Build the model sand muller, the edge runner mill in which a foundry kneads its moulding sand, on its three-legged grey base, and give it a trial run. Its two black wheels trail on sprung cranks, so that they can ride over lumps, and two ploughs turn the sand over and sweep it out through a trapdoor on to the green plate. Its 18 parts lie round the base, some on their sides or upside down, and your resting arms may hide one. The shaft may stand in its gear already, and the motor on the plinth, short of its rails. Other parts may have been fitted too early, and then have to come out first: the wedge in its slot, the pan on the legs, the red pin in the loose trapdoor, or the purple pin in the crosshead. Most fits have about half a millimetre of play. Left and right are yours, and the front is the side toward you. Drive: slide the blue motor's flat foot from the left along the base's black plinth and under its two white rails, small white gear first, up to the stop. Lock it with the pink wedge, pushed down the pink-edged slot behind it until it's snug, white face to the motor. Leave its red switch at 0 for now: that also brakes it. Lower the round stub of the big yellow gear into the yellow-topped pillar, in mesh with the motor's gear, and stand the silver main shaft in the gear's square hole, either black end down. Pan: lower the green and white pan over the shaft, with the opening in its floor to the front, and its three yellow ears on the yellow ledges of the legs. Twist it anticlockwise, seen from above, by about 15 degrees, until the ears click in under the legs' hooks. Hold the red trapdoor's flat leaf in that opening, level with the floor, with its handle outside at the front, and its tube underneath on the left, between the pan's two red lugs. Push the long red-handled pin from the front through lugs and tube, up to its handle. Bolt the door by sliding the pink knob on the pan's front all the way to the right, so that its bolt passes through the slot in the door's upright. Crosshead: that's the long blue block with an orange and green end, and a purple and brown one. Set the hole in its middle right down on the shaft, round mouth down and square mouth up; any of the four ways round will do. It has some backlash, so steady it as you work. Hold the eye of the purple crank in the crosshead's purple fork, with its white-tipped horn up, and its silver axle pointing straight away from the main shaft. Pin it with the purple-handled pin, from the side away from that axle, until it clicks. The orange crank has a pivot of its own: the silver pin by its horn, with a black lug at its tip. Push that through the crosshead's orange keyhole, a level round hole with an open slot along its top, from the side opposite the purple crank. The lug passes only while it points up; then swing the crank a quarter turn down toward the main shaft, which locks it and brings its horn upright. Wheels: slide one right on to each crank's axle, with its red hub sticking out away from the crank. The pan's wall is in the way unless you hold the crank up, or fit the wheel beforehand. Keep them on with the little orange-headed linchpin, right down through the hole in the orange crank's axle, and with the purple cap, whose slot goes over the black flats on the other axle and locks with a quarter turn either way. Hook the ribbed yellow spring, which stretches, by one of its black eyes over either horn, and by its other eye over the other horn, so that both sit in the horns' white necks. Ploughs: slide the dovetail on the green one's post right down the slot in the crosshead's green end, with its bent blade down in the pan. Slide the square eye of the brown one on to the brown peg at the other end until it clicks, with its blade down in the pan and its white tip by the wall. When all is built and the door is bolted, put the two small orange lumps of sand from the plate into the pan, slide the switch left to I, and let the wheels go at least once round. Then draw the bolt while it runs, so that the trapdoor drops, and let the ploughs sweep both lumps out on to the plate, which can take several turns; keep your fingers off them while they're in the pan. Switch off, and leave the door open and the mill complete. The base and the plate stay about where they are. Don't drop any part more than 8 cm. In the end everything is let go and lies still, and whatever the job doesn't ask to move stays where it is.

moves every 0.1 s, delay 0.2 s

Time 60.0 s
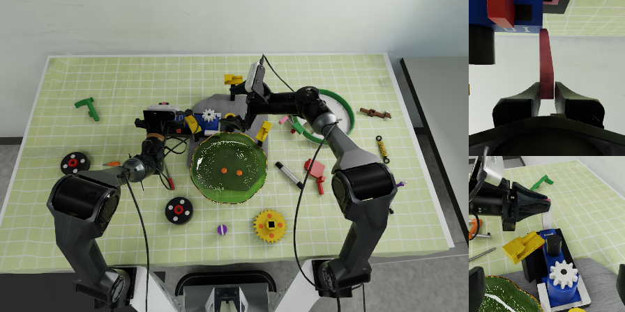C566 R500666362413544522525500597102 L452684376503525597400502502015

L498520499497500502490
L498520499496500501490
L498520498495500501490
L498520498494500501490
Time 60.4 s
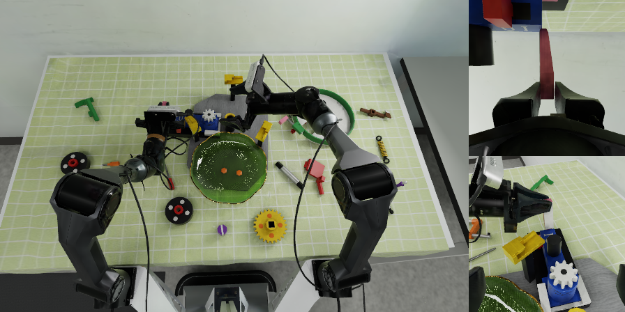C566 R500666362413544522525500597102 L452684376503522598400501503015

L498520498494500501490
L498520498494500501490
L498520498494500501490
L498519498495500501490
L498519498495500501490
L498518498495500501490
L498518497494500501490
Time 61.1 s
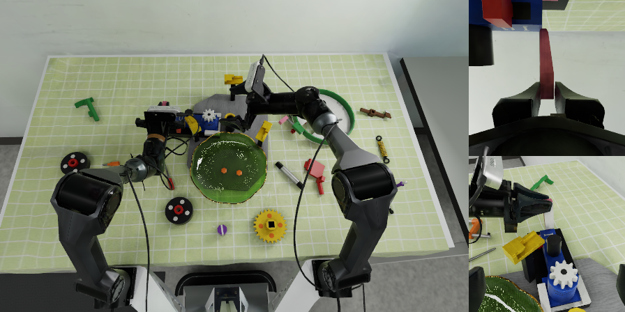C566 R500666362413544522525500597102 L452684376503521598400501503015

L498518497494500501490
L497514497494500502490
L496508497494500502490
L495504497495500503490
L495500497495501503490
L496499497496501503490
L496499498497501503490
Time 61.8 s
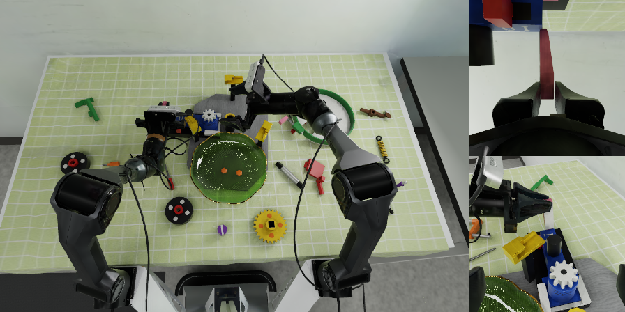C566 R500666362413544522525500597102 L452684376503522597400501503015

L497504498498500503490
L497507498
L498509498
L497511499
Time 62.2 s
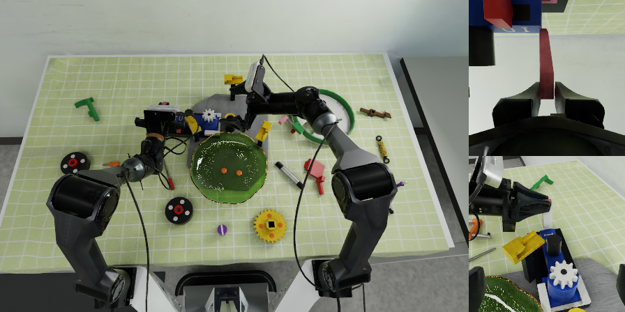C566 R500666362413544522525500597102 L452684376504524597400500504015

L497514499
L497516499
L499506500
L500491503503500499490
L500488503504500499490
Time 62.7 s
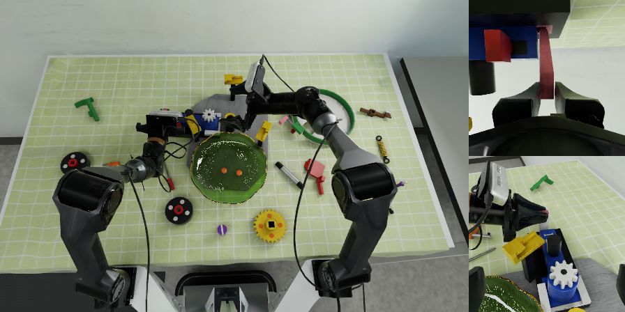C566 R500666362413544522525500597102 L451692374503530595400497504015

L500488503504500499490
L500488503504500499490
L500488503504500499490
L499489503504500499490
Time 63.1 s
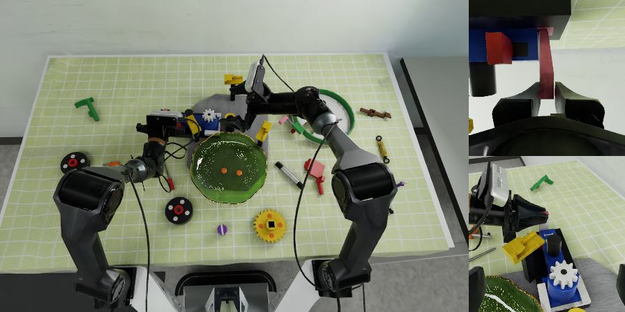C566 R500666362413544522525500597102 L451692374504530595400497505015

L499489503504499499490
L499490503503499500490
L499492502
L499493502
